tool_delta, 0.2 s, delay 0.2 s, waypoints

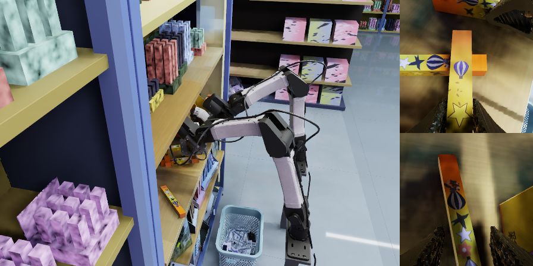R -14 759 1227, -67 67 32, 24 -21 95, 46. L -38 751 1079, -14 68 72, 98 1 19, 25. Camera 783, 0 53 85, 100 0 0

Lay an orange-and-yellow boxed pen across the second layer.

R489497518501499498496 L521504468500501499531
